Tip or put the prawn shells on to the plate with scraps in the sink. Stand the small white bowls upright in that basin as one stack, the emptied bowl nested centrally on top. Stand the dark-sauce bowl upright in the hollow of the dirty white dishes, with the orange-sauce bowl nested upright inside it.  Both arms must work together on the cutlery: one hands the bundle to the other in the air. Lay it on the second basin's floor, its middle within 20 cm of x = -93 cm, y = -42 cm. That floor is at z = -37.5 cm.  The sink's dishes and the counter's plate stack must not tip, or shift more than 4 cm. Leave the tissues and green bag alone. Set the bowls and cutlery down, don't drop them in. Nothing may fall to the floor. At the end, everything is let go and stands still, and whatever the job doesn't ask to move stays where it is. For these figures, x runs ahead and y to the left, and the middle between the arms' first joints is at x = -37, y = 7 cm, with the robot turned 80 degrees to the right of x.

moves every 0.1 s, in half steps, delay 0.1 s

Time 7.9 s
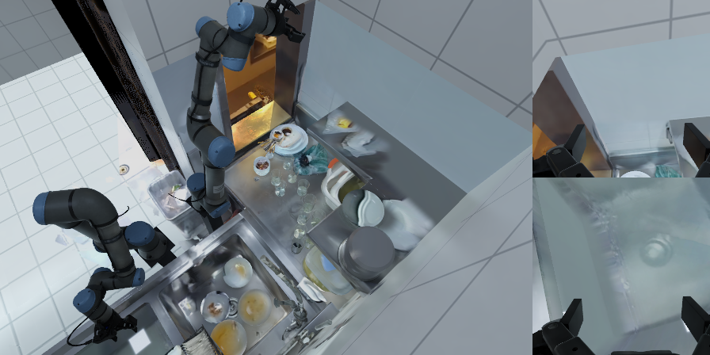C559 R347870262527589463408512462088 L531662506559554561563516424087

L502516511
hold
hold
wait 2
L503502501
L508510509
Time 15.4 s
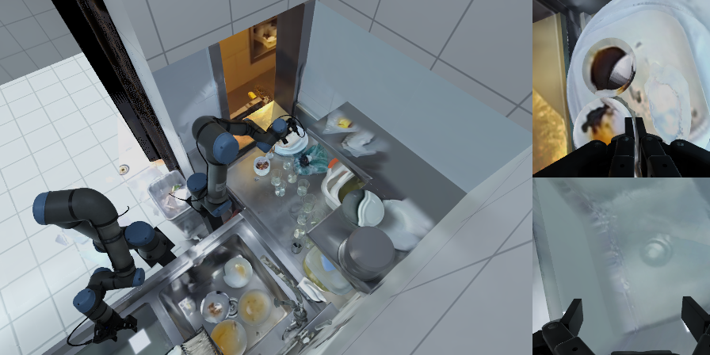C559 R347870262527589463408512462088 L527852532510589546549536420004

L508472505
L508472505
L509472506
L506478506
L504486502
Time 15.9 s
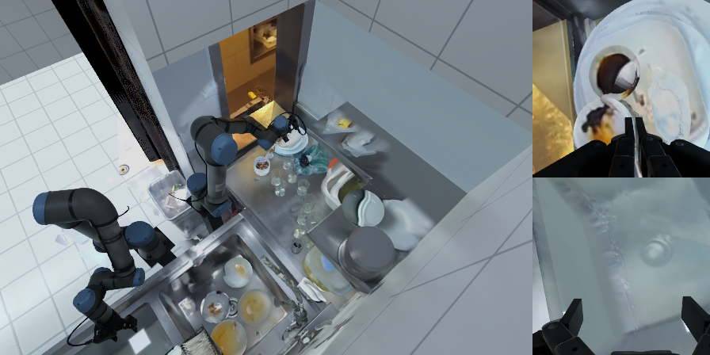C559 R347870262527589463408512462088 L529847533510588546549536420004

L501494502
L501494502
L501496502
L501496502
L501496502
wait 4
L510500508502492499496
L519500514505484497496
L526504519505478497496
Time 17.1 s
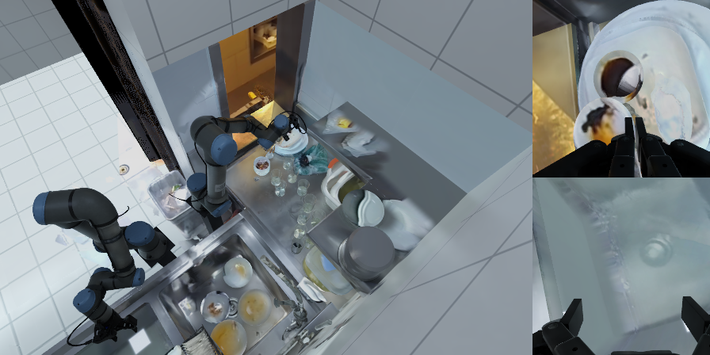C559 R347870262527589463408512462088 L530846534509588548553536423004

L525506517505480497496
L524506520504480495496
L523508518504480495496
L524506520504478495496
L526506519505478497496
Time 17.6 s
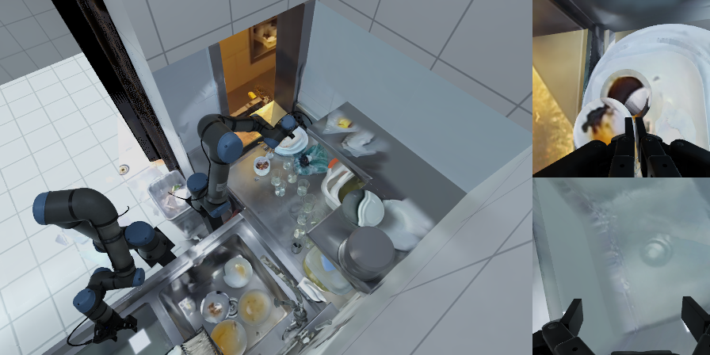C559 R347870262527589463408512462088 L536846539504585552566537434004

L526506519505478497496
L526508519505478497496
L523508518505478497496
L523508518505480497496
L523510518505480497496
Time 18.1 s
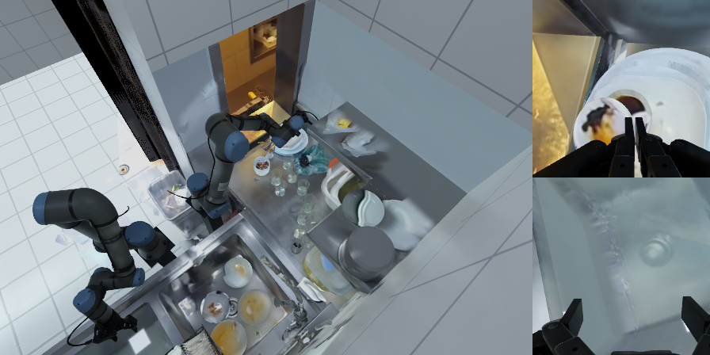C559 R347870262527589463408512462088 L541847544497583556577538449004

L523514518505480497496
L516524511503486498496
L510532505502492499496
L503532501
L500532500
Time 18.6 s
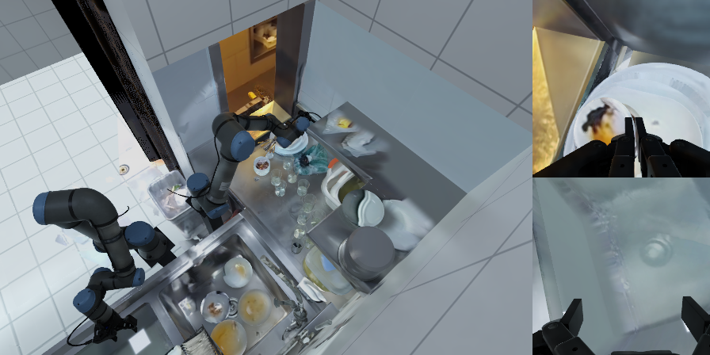C559 R347870262527589463408512462088 L545851546493581558583537458004

L499524498
L499522498
L498514497498500501517
L498510497498500501517
L499508498498500501517
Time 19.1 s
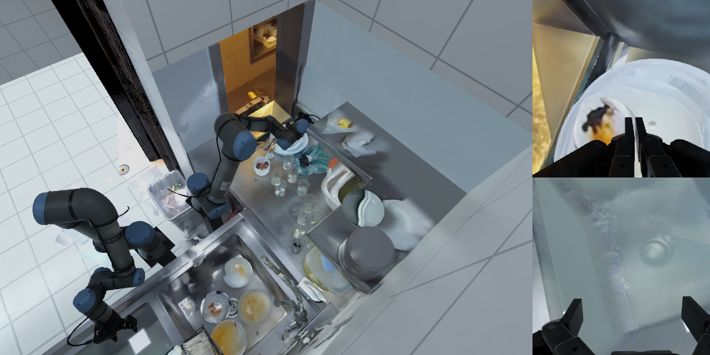C559 R347870262527589463408512462088 L545854546493581558583537458015

L499506498500500500505
L499506498
hold
hold
hold
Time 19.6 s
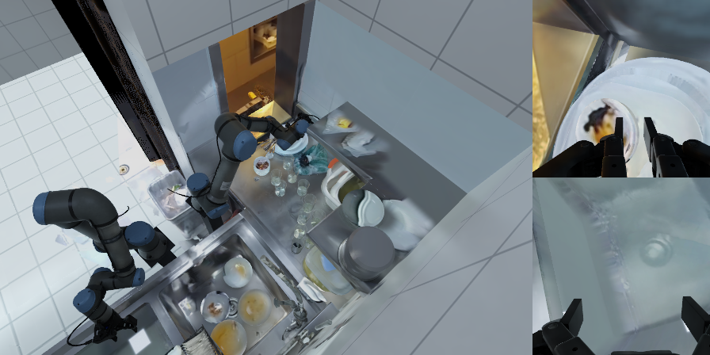C559 R347870262527589463408512462088 L545855546493581558583537458020

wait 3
L498506501
L498510501
L496514500498500501500
L494514502
L495516503
L495516503498498501500
L497510502
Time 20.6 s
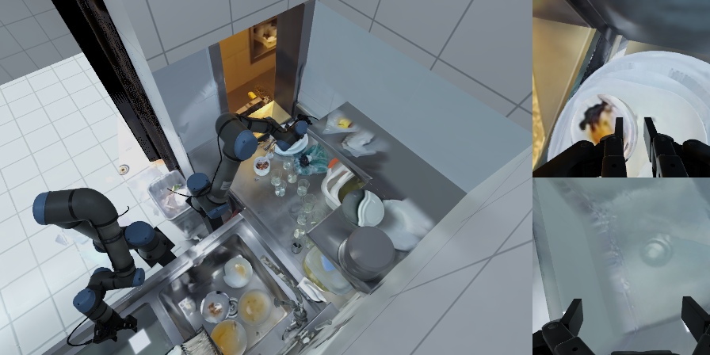C559 R347870262527589463408512462088 L544858546493582557582537457020

L498504501
L501498502500500500479
L501498502500500500479
L499498503500500500480
L499498503500500500491
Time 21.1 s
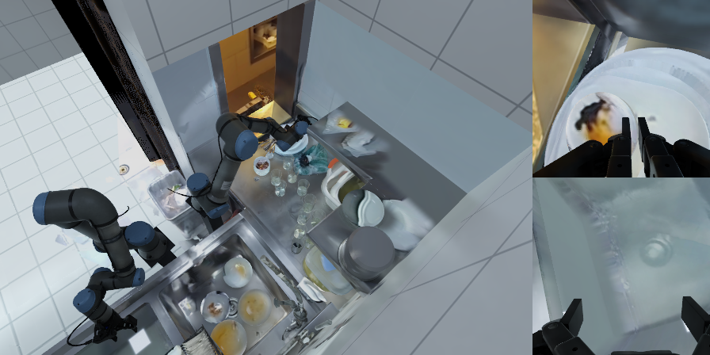C559 R347870262527589463408512462088 L544859546492582557583537458009

L501498502500500500491
L501498502500500500491
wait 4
L500490500
L500478500
L498470501
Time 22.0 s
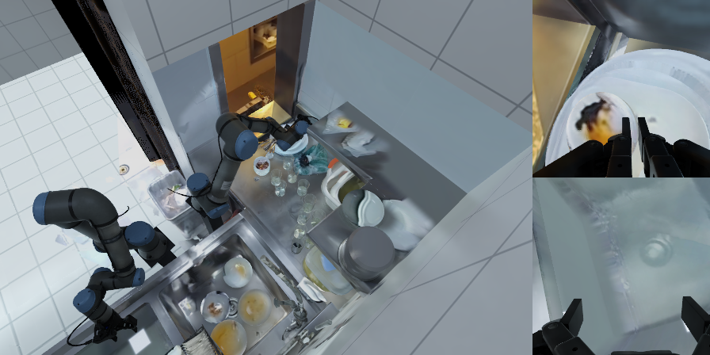C559 R347870262527589463408512462088 L544858546492582556582537458009

L497466502
L492468505
L490468506
L488470507
L490472506
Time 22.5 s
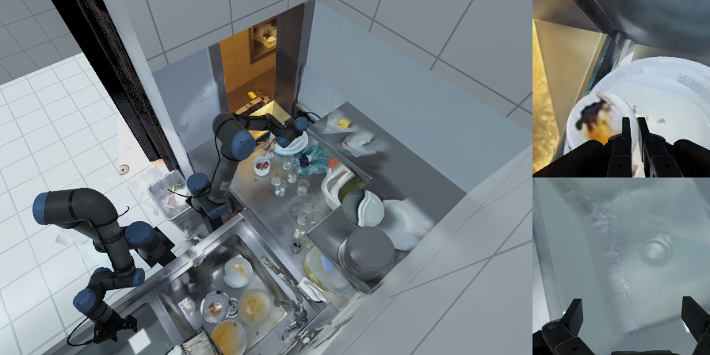C559 R347870262527589463408512462088 L542851547492582556583537458009

L489470509
L489470509
L493480507
L497490502
hold
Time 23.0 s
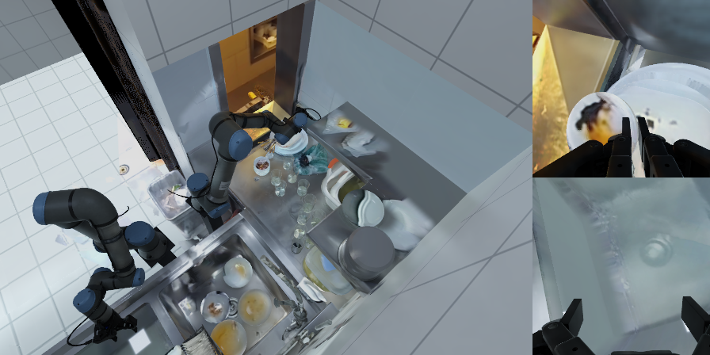C559 R347870262527589463408512462088 L540846549492582556583537458009

hold
L492492491499498498491
L469478465493488497491
L432462427488476496491
L401448392481464496491
L376442368481456496491
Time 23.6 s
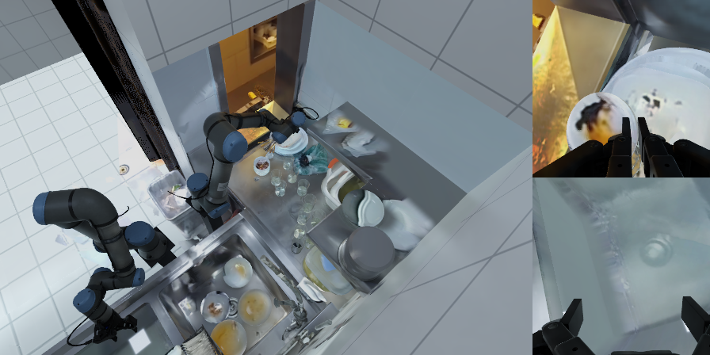C559 R347870262527589463408512462088 L531841538487586550588533466008

L367444357480452498491
L367454361484454501491
L390466382487464501491
L425480422491476501491
L465492463496488500491
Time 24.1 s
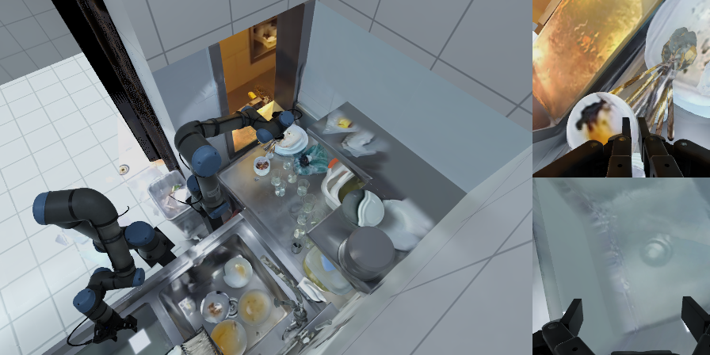C559 R347870262527589463408512462088 L504831511474591533595530491008

L491500489
hold
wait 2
L502504492
L513506473501504502491
L527510442501508502491
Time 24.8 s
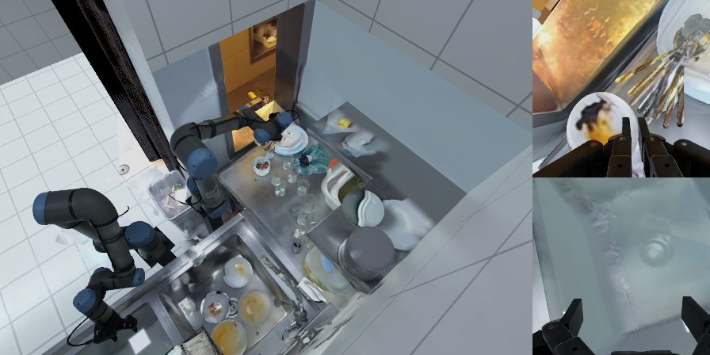C559 R347870262527589463408512462088 L504831508474591532595530492008

L540516411501512502491
L546522381500514500491
L546526352500516500491
L542530327501520502491
L532530307503522501491
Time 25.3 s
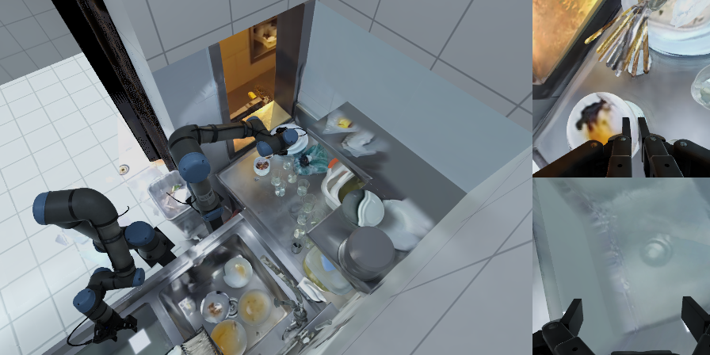C559 R347870262527589463408512462088 L514836481477591535593531482008

L516532293504524502491
L496534285506524501491
L474534280506526501491
L451534280507528500491
L429532290507528500491
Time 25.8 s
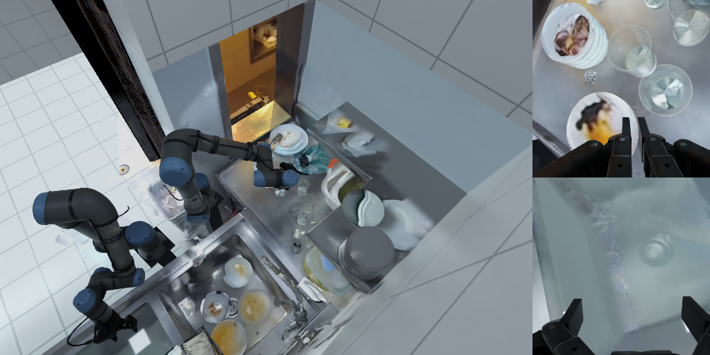C559 R347870262527589463408512462088 L512843432484589543588533465008

L409532304509528499491
L394530321508528497491
L382530340510528496491
L376526363510526496491
L372524384508524495491
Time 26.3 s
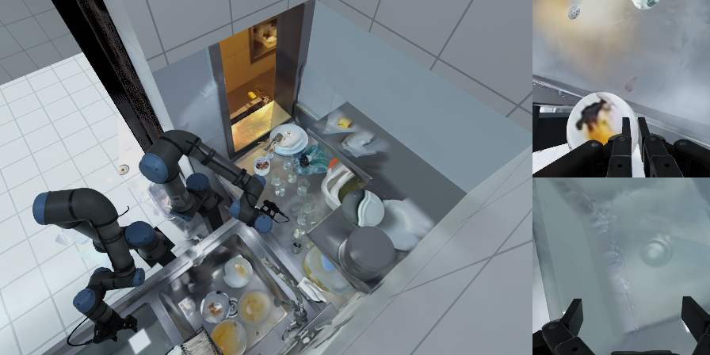C559 R347870262527589463408512462088 L489850393496586551579534449008

L377520407508522495491
L386518428506522494491
L400514447507518496491
L417512462504516495491
L439508475504510495491
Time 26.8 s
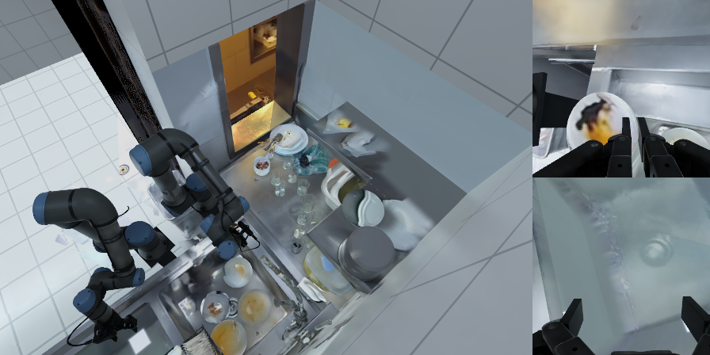C559 R347870262527589463408512462088 L464854376508583555572534439008

L461506487502506496491
L484502494
L496500500
hold
hold
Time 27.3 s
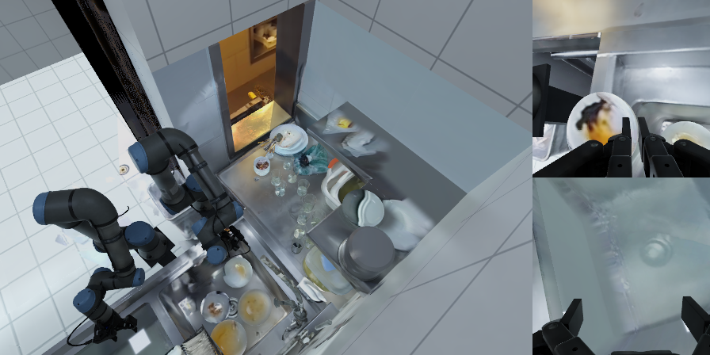C559 R347870262527589463408512462088 L459854375511582556570534437008

hold
L504506495501502502491
L512524478501504502491
L523554455501508502491
L532586435500512500491
L535616421501516502491
L534644412499518503491
L529670411499520503491
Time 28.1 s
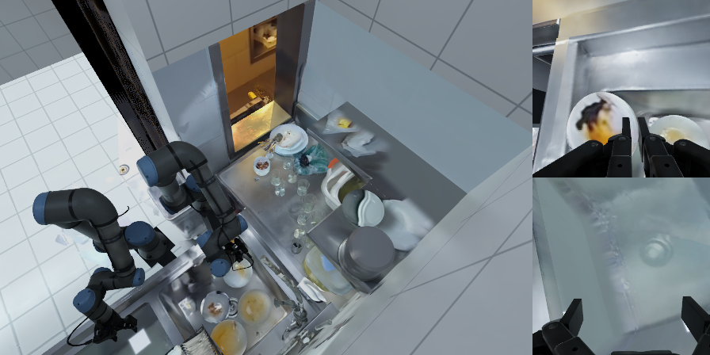C559 R347870262527589463408512462088 L466874361515582555564535431008

L519692417501522502491
L507706429503522501491
L494712445502522503491
L483710461502520503491
L474698478502520503491
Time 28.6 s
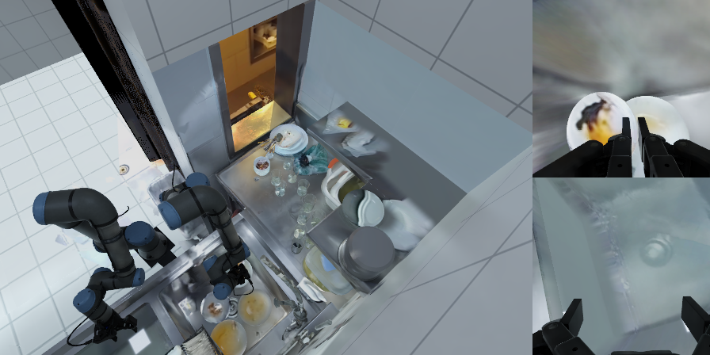C559 R347870262527589463408512462088 L467920346522582553551536422008

L470678493503518501491
L470650505501514502491
L473614510501510502491
L484570508500506500491
L490532504
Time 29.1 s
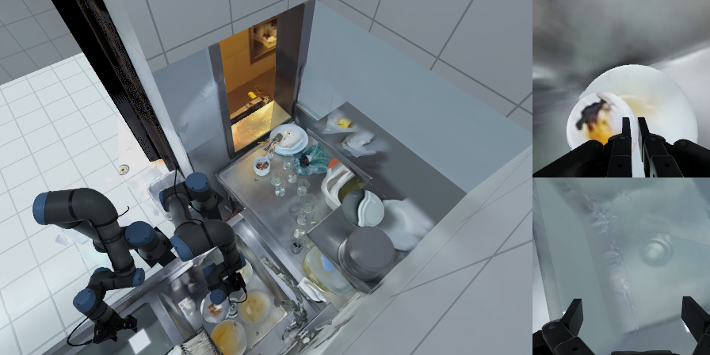C559 R347870262527589463408512462088 L461951346526582551542538418008

L497508499
hold
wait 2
L500512500
L503522501
L503532501
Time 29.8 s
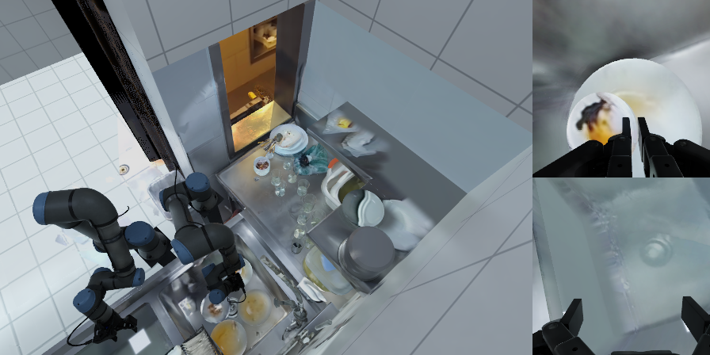C559 R347870262527589463408512462088 L461954346527582551542537417008

L503532501
L503532501
L503530501
L503530501
L501530502
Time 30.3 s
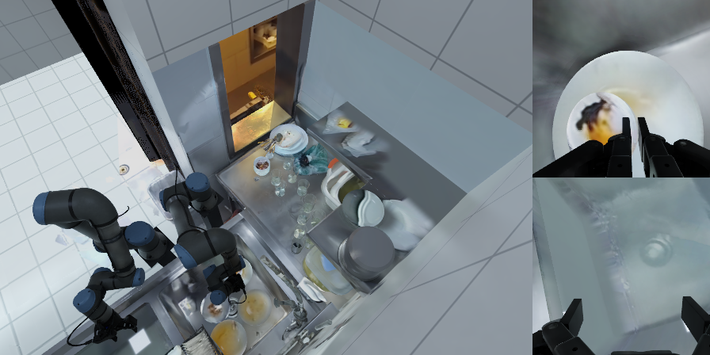C559 R347870262527589463408512462088 L461961346527582551542537417008

L501524502
L501518502
L502514499
L502516499
L502510499500500500514
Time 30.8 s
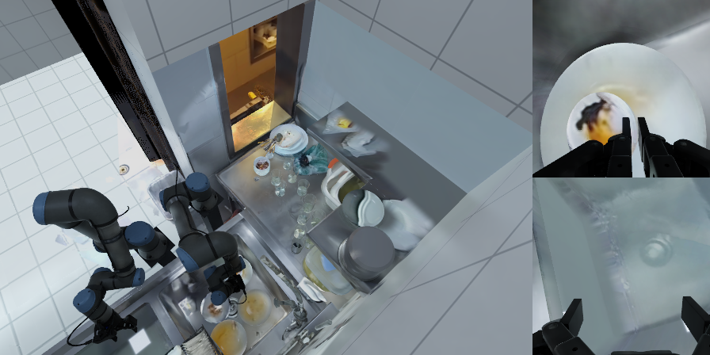C559 R347870262527589463408512462088 L461965346527582551542537417008

L501506502500500500511
L501500502500500500511
hold
hold
hold
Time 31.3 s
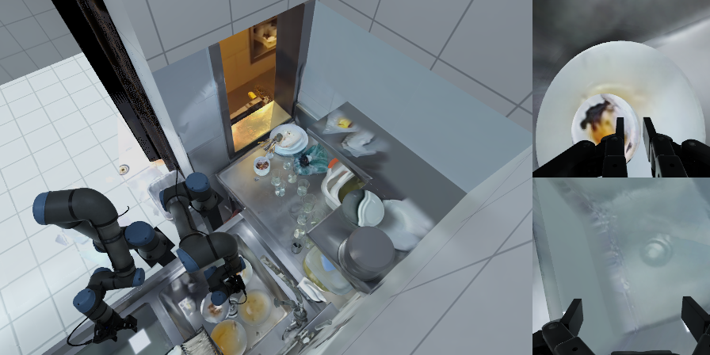C559 R347870262527589463408512462088 L462966346527582551542537417019

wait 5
L502490496
L503480493
L504472491
L504472491
L505472490
L505472490
L504472491
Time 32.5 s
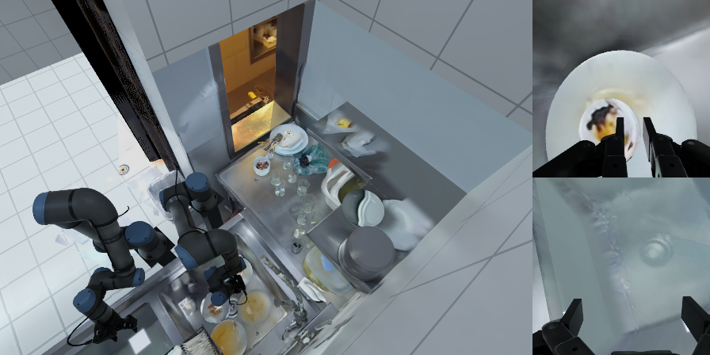C559 R347870262527589463408512462088 L463960344527582551542537417019

L504470491
L504470491
L504470488
L502482492
L500492496
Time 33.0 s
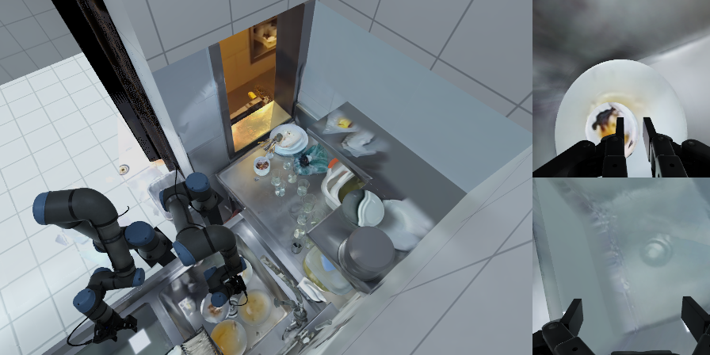C559 R347870262527589463408512462088 L464954343527582551542538417019

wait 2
L502490499
L507460500498502497500
L515418505497502492500
L524374511494504487500
L526344522493504481500
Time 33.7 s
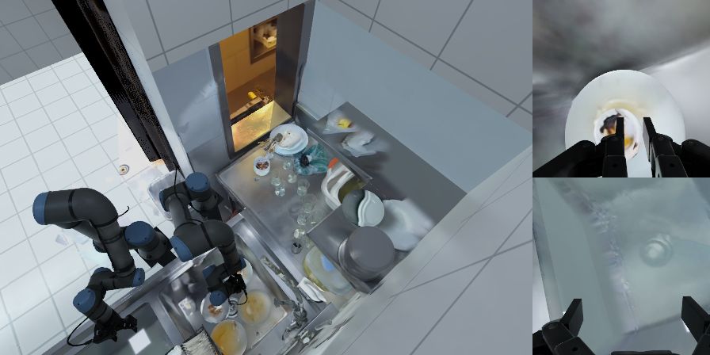C559 R347870262527589463408512462088 L466942343531581549542535416019

L522324536491504478500
L518314550492502477500
L511312566491502475500
L504320581491502475500
L496338588491502475500
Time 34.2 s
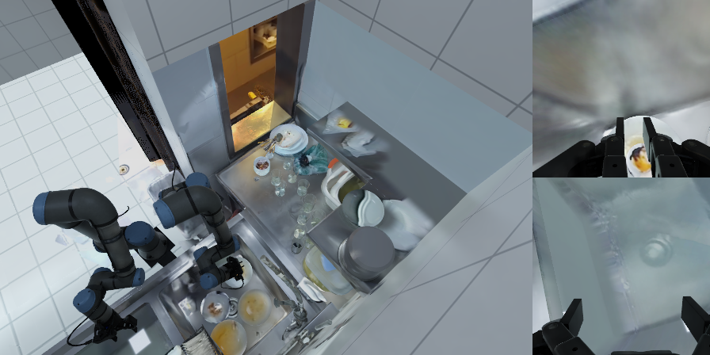C559 R347870262527589463408512462088 L469901356547577543545521413019

L491358591492502477500
L487382588493502478500
L486408580494500483500
L488434560494500487500
L491462539497500492500
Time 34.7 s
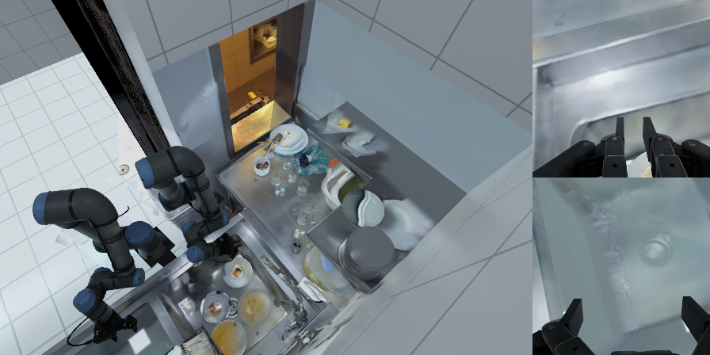C559 R347870262527589463408512462088 L466876374559571539547509412019

L495484518
L500496504
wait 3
L505498504500498500500
L517494515499492498500
L536486531496484498500
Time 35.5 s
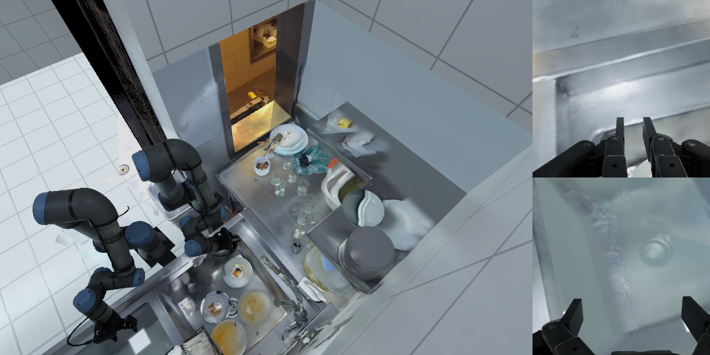C559 R347870262527589463408512462088 L467873377560570539548508413019

L555478550494474494500
L569472568491466494500
L577466588492460491500
L583462609492454491500
L580458627493450488500
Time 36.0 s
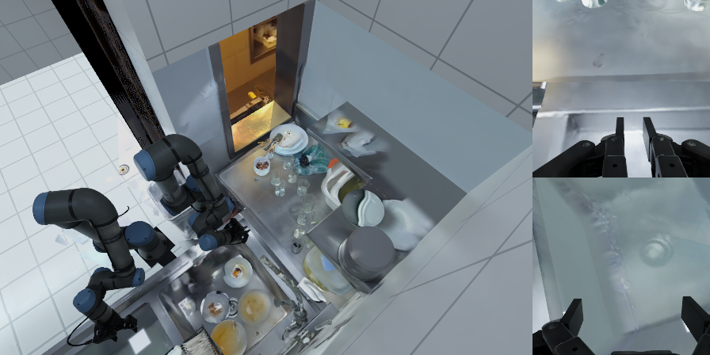C559 R347870262527589463408512462088 L482867393552570550570500428019

L575454644493444488500
L562452657493442485500
L549452668493440485500
L531452672495440484500
L513452674498442485500
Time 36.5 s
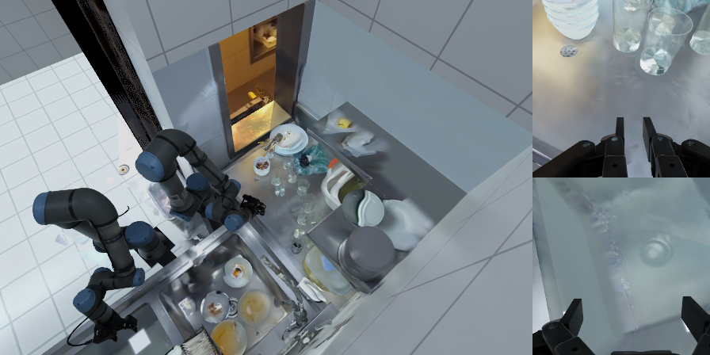C559 R347870262527589463408512462088 L495856429532568566593488466019

L495454671499444484500
L479458662500446486500
L468462648500448486500
L461466629501454487500
L458470609502460489500
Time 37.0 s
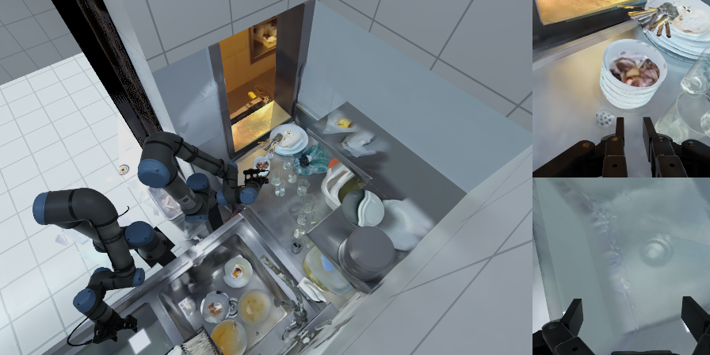C559 R347870262527589463408512462088 L491847464510566575597477507019

L460474587502468492500
L469482562501476494500
L479488537502486496500
L491496515502494499500
L498498504
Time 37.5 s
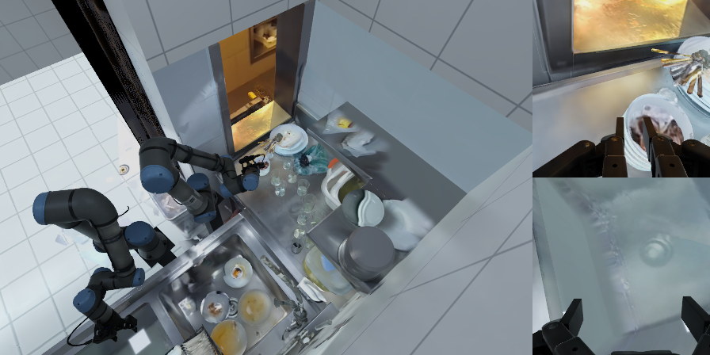C559 R347870262527589463408512462088 L485843477500564577593472523019

hold
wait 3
L499508510
L497516518
L496516517
L498516515
